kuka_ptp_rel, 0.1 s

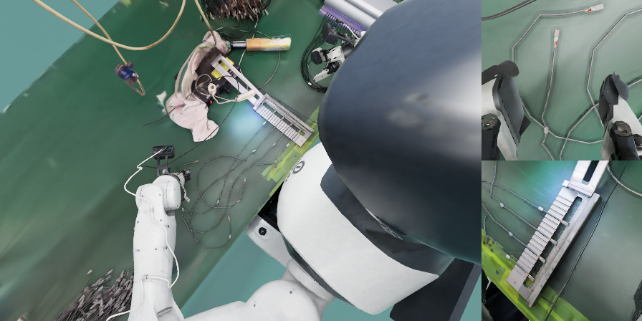R joints -135 -53 147 -114 5 -44 66, 258 -408 224, 59 59 -55, 46 -80 -38, 120. L joints 19 -36 -7 -103 19 2 -55, 439 188 138, 28 -26 -93, -72 -69 -3, 58. Camera 192 121 940, 10 -13 -99, -81 -59 -1

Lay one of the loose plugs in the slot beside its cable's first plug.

L: PTP_REL {A1 0.80, A2 -1.85, A3 1.06, A4 3.82, A5 1.54, A6 -2.97, A7 1.71}
L: GRIP(42.8)
